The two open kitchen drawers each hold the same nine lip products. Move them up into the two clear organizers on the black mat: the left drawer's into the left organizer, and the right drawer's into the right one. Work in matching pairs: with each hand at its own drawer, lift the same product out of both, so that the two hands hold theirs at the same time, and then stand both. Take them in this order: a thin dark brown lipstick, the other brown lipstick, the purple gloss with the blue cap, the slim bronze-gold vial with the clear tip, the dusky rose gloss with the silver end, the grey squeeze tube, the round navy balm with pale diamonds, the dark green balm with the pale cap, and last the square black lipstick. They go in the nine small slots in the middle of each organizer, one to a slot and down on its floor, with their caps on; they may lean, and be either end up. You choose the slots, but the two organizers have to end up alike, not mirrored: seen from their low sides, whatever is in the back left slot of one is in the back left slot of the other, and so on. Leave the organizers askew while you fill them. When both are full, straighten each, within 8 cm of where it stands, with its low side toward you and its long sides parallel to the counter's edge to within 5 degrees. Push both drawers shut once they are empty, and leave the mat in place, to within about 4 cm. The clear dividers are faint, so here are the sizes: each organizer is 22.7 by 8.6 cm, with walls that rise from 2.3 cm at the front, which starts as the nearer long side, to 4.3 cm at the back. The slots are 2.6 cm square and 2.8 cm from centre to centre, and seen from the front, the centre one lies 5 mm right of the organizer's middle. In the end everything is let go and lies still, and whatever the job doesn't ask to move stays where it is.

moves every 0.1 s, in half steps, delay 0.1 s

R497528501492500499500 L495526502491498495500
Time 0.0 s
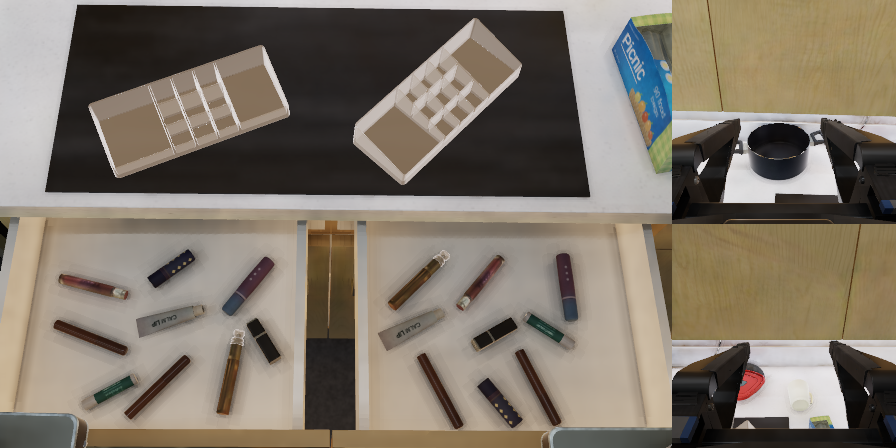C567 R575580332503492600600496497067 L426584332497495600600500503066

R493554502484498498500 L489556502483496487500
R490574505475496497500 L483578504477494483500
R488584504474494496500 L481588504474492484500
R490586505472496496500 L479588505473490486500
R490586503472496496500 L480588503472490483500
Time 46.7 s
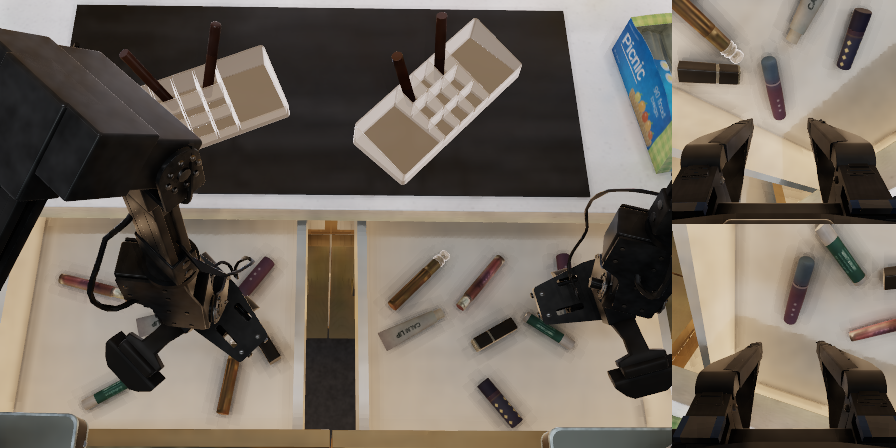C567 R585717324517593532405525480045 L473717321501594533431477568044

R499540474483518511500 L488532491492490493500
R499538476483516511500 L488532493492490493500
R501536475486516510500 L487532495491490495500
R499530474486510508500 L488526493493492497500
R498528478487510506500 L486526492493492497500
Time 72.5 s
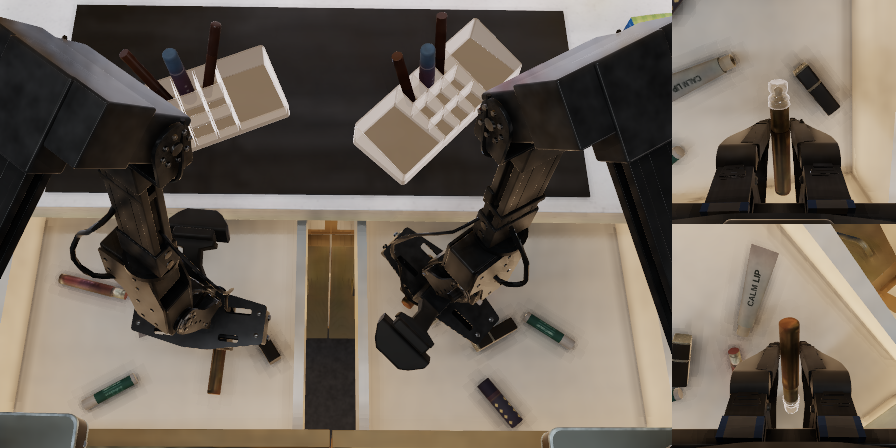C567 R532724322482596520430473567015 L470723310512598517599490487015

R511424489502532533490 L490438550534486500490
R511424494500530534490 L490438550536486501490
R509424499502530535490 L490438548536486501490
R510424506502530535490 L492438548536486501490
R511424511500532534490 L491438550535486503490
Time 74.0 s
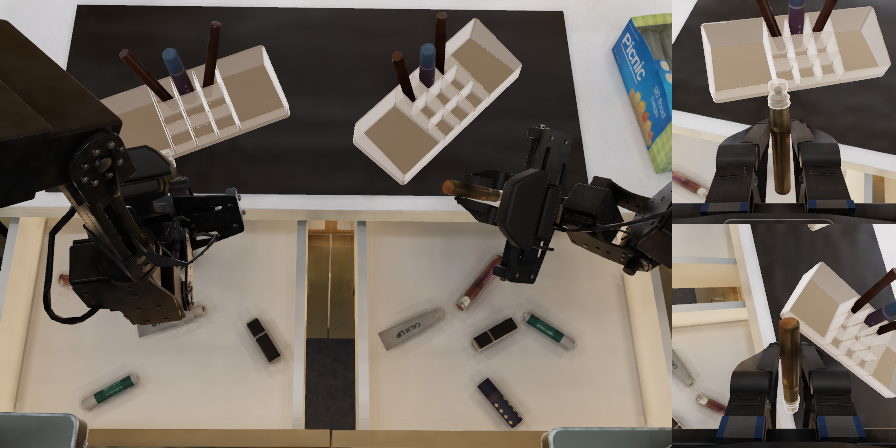C567 R537678338439563548520453586015 L460685343488558581598495518015

R499472559502514529490 L498468538524490505490
R497482559500514528490 L495474541523490507490
R494484571499518536490 L490474550527488508490
R496490556498514527490 L493482540521490506490
R494492560499514530490 L489484545524488505490
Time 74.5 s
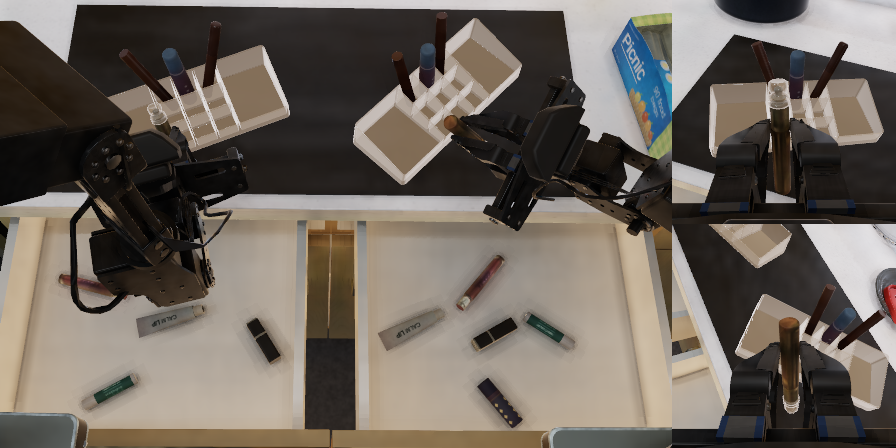C567 R535670352432547557542461582015 L459675353479538590596493525015

R489492569498516533490 L484486552528486506490
R489496556498514527490 L487488544523488507490
R483498549499512525490 L486496542519488507490
R477504545499510525490 L489500539517490506490
R473504543499508525490 L489500541518490505490
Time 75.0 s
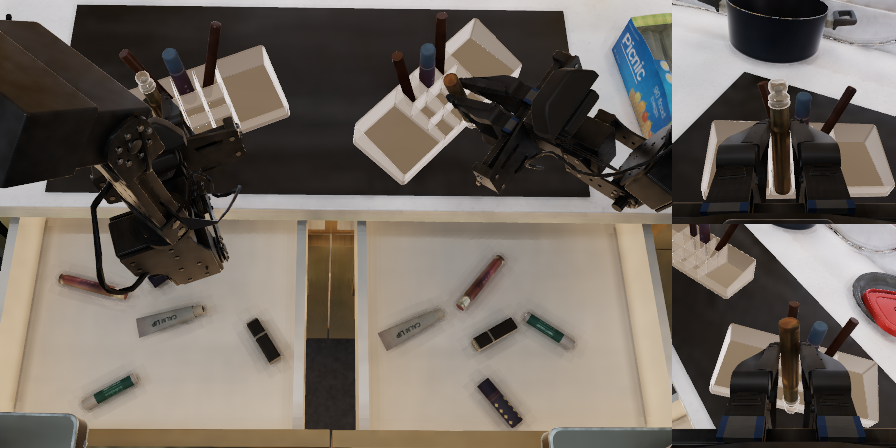C567 R534668364431534564558472576015 L456672362469521593594490533015

R478504536498508521490 L488502536515492506490
R481502527499506515490 L493502525511494504490
R483504523499504513490 L497502520509496504490
R482506519499504513490 L498504521509498504490
R484506520500504511490 L494506521509496504490
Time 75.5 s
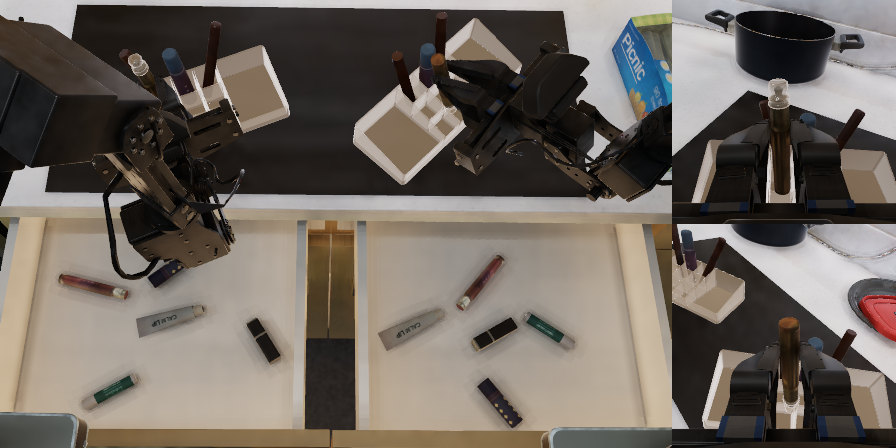C567 R531668370431527568565480574015 L453672368464512593592489537015

R482506519500504511490 L494506521507496503490
R482506519500502511490 L497506520507496503490
R483506517500502511490 L497504518507496503490
R488504515501502509490 L499504513
R490504509502500507490 L502502507
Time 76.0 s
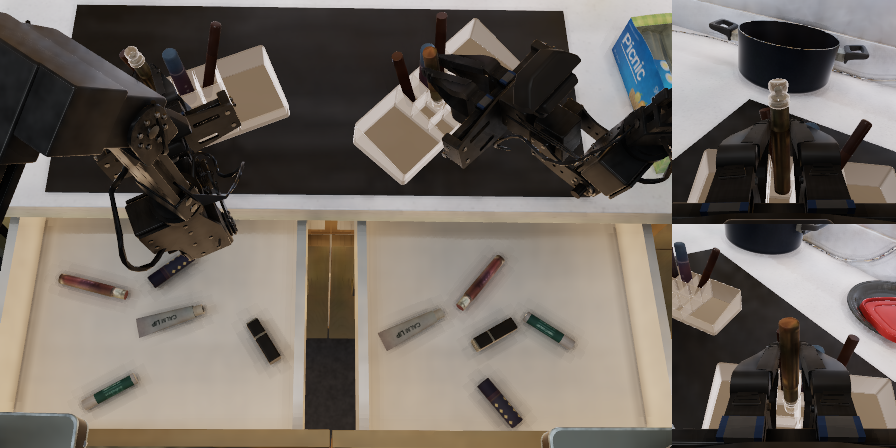C567 R529668372432524569567484572015 L452673371462507592591488539015

R491502507 L502504505
R493502506 L502502505
R492502505 L502502505
R494504504 L503502503
R495504502
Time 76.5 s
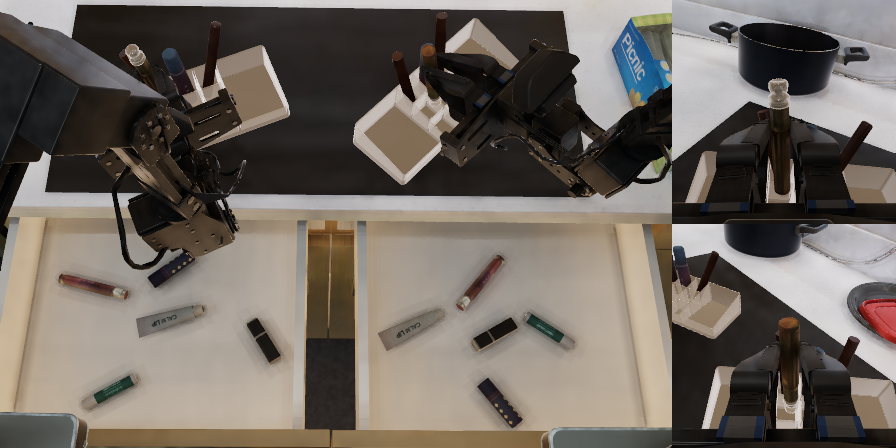C567 R529669373431522569568485572015 L452673372461506592591488539015

R495502502
hold
hold
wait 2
R501502503498502499490 L500504500
R501504503 L502506501501502498490
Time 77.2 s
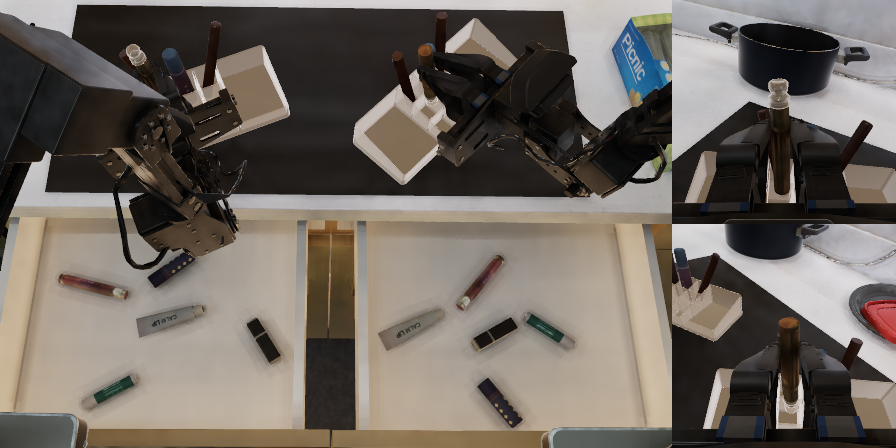C567 R528669373431521569568485572015 L452673372461506592591488540015

R499510502 L503512499
R501514503 L502516501
R501520503 L499518502
R501520503 L501520503
R499522502 L501524503
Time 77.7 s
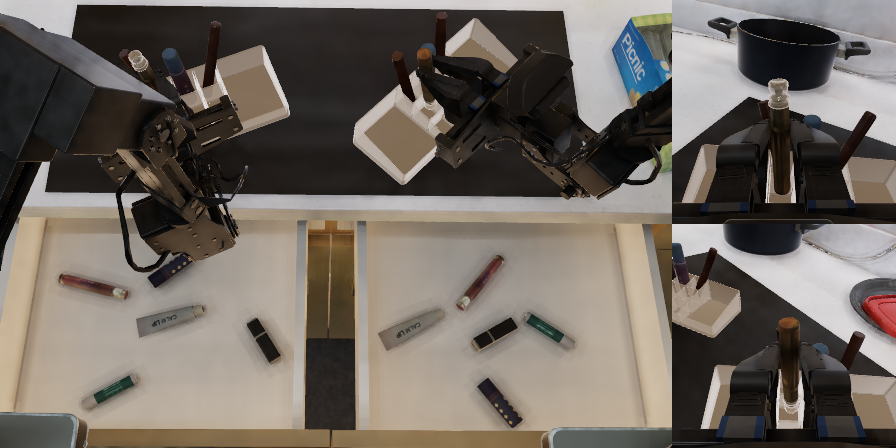C567 R528671374432522570568486572015 L452676372462506592591489539015

R499520502 L503522503
R501518503 L503516503
R502516501 L503516503
R502516501 L504516501
R504516501 L504516500
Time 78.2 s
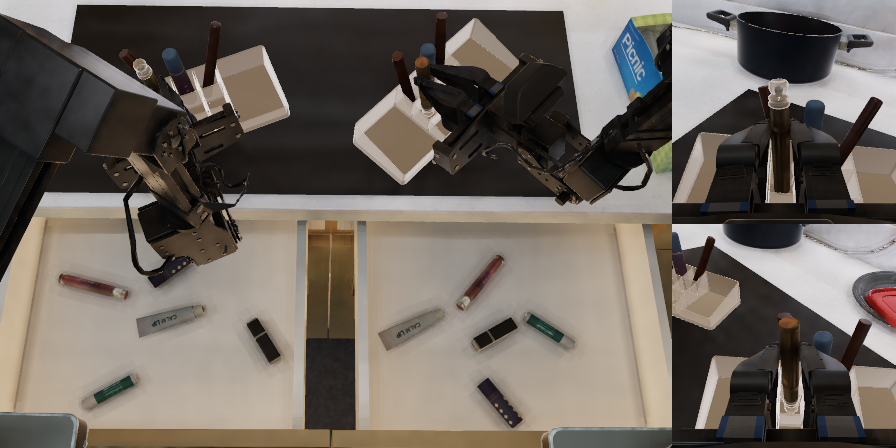C567 R528676374431522569568486572015 L452680372461506592591489539015

R504512501 L504512500
R504506501 L504506501
R504500501 L504502500
R504500501
L504500500
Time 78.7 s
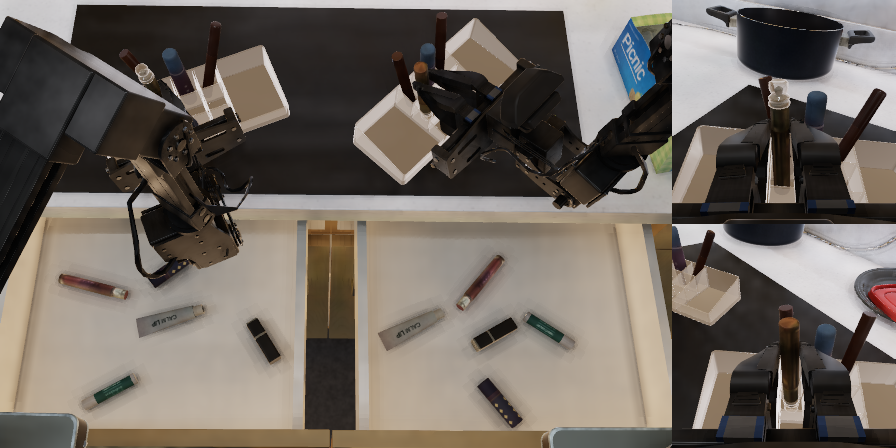C567 R528678374431522569568487572015 L452682372461506592591489539015

hold
L504500500
hold
hold
R502500501500500500514 L503500499498500499514
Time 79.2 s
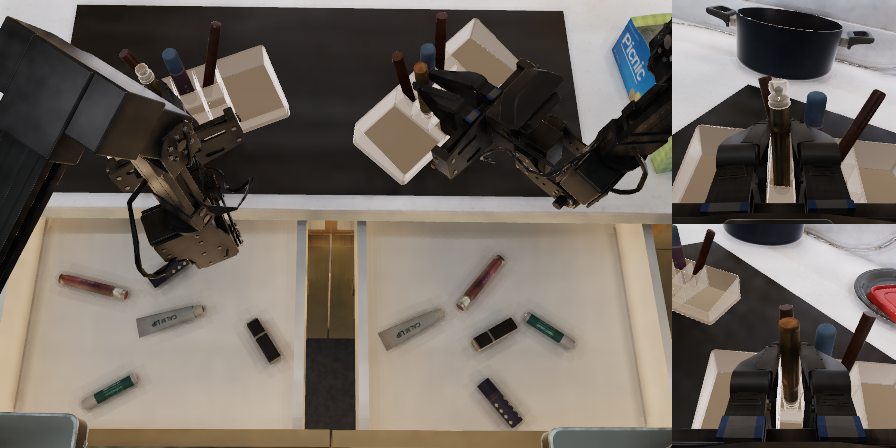C567 R528678374431522569568486572015 L452682372462506592591488539015

R500498500500500500507 L502500501500500500507
hold
hold
hold
hold
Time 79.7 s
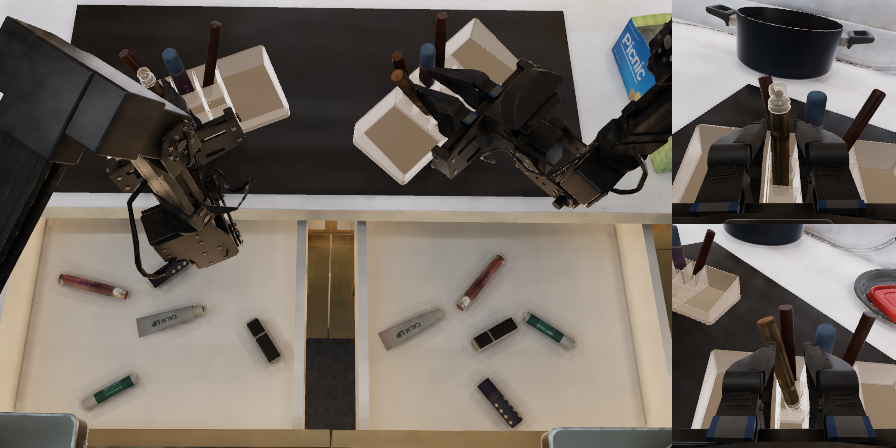C567 R528678374431522569568486572022 L452682372462506592591488539022

hold
R511496489 L506496485
R522494476 L511494470
R537478460 L520482448
R549466450 L524470432
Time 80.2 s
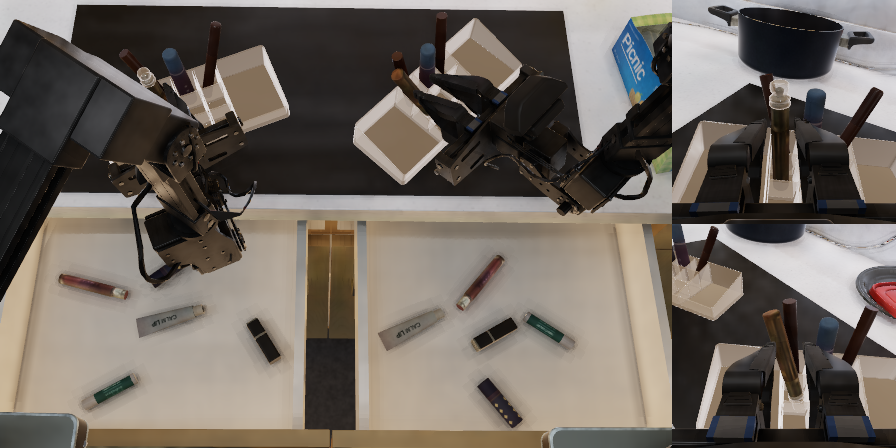C567 R529678372431522569568486572022 L453682371461506592591488539022

R537466465 L519472451
R521490467502496488500 L507486464489510511500
R507508464502490477500 L490502470481516523500
R501516458501486470524 L488508470474520529523
R504520456500486468524 L486510469473520530523
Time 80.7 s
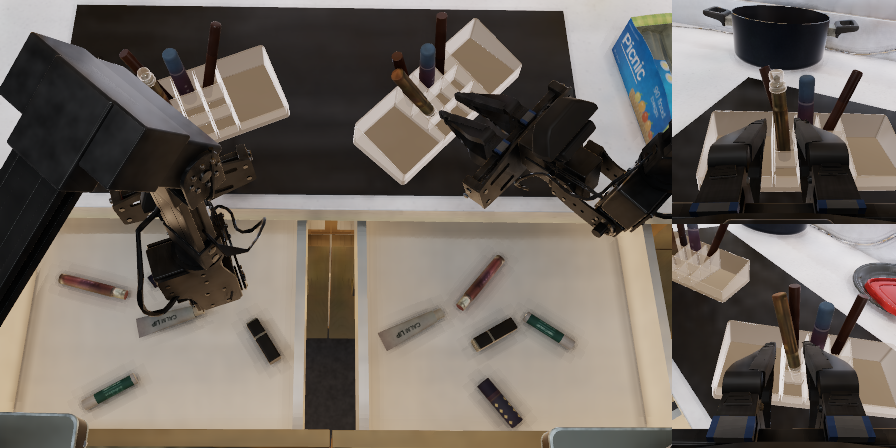C567 R535676364431525568565481573022 L457680361466508594594495534022

R506520457501486468513 L484510470471520530514
R506520455500488468500 L484512468471522530500
R506522455499488470500 L481512467471522530500
R505522455500486468500 L481512467473522530500
R504522456500484468500 L481514465473522530500
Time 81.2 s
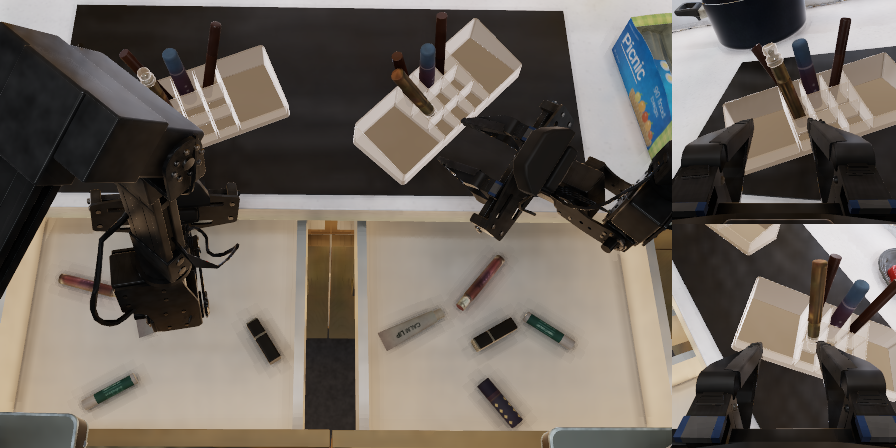C567 R536682354434543561549464579045 L455683354480523595596525514044

R503522454499484470500 L481514465471522530500
R501524453499484470500 L479516464471522530500
R501526453499484470500 L478518464471522530500
R503526454497484469500 L478520464473522530500
R505524455497484469500 L480518462473522530500
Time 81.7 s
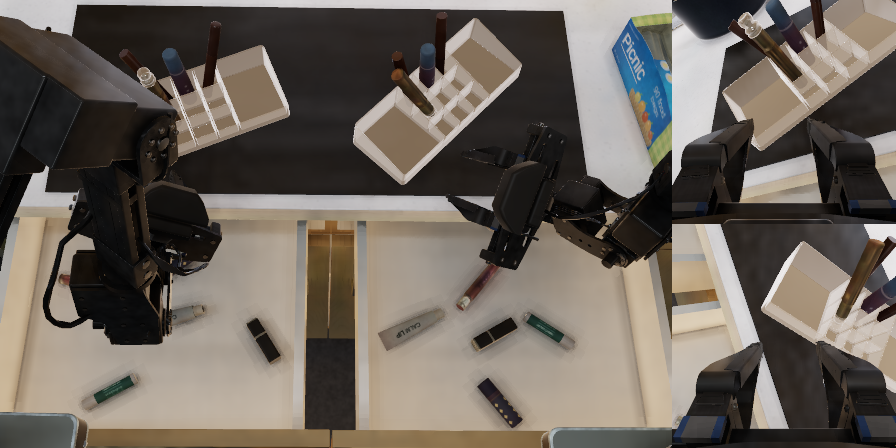C567 R538688346439558554529453583045 L453687347490538592588547490044

R505524455497484469500 L478520462473524530500
R506524455499484470500 L476522461471524530500
R507528453497484469500 L474524462471522530500
R506528455497484469500 L475524460472522528500
R508526458497484469500 L476526461474524529500
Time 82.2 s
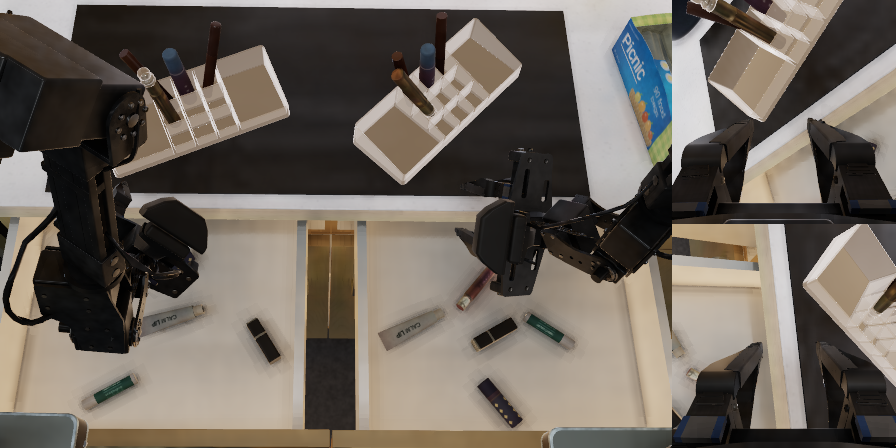C567 R540694338449572547506448585045 L450691340496554584570561464044

R506526455495482468500 L475526460474524529500
R511526459495484468500 L472528461472524528500
R511528461494484470500 L472528461472524528500
R511530461494484470500 L470530461472524528500
R513532460494482470500 L472530461472524528500
